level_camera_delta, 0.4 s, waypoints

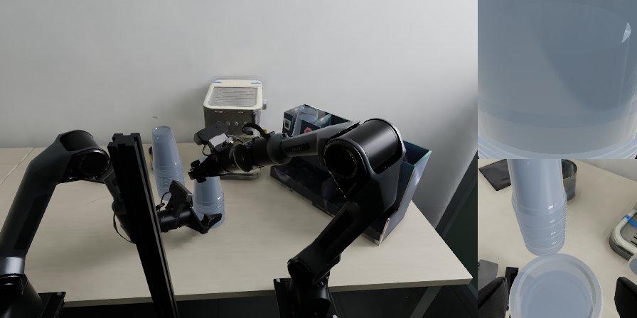R -86 469 654, -51 59 63, 78 0 62, 79. L -93 622 650, 72 31 63, 66 0 -75, 88. Camera 664, 0 56 83, 100 0 0

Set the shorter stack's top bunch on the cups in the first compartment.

R498502499500499500501 L500500500500500501460
